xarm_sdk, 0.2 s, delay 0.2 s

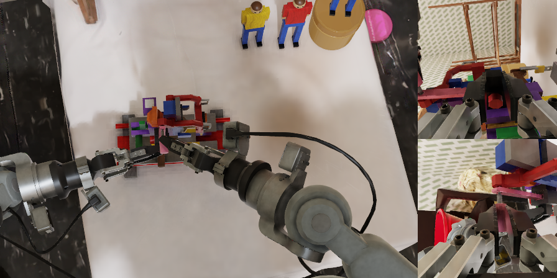R 383 33 269, 64 62 -45, -9 -52 -85, 12. L 393 51 182, 6 -100 -7, 4 7 -100, 16. Camera 107 33 1359, 23 -6 -97, -25 -97 0
right.set_servo_cartesian([382.7, 33.3, 269.0, -118.1, -16.2, -37.2])
right.set_gripper_position(104)
left.set_servo_cartesian([393.3, 50.6, 182.4, -93.8, 2.5, -176.7])
left.set_gripper_position(134)

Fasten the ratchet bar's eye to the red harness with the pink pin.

right.set_servo_cartesian([387.2, 31.9, 268.6, -118.0, -16.4, -37.3])
right.set_gripper_position(0)
left.set_servo_cartesian([393.2, 50.9, 182.3, -93.8, 2.5, -176.7])
left.set_gripper_position(0)
